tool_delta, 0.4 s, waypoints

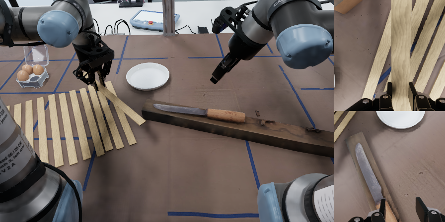R 140 413 546, -33 91 26, 63 0 78, 46. L -252 498 620, 0 100 -1, -73 -1 -68, 23. Camera 601, -2 71 70, 100 3 0

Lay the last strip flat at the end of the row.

R499501499500500500501 L428649500500500515477
